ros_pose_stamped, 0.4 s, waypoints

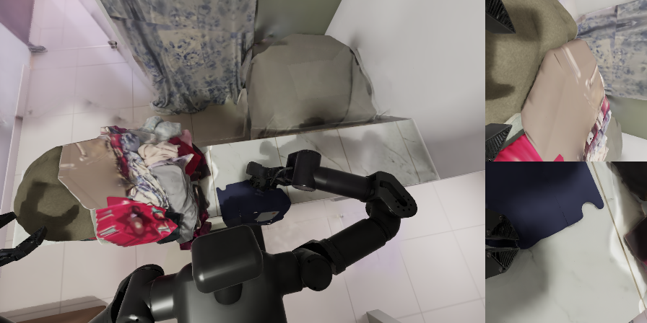R 318 -158 26, 15 37 -92, 92 -39 -1, 9. L 266 545 292, 69 -43 -59, -51 -86 4, 103. Camera 152 -28 973, 27 -10 -96, -17 -98 6
right_pose: {position: {x: 0.3184, y: -0.1578, z: 0.0260}, orientation: {x: -0.818, y: -0.538, z: -0.169, w: 0.117}}
right_gripper: {position: 0.0092}
left_pose: {position: {x: 0.2660, y: 0.5450, z: 0.2923}, orientation: {x: 0.861, y: -0.227, z: 0.435, w: 0.135}}
left_gripper: {position: 0.1030}

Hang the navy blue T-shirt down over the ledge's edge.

right_pose: {position: {x: 0.3160, y: -0.1613, z: 0.0234}, orientation: {x: -0.835, y: -0.509, z: -0.176, w: 0.108}}
right_gripper: {position: 0.0000}
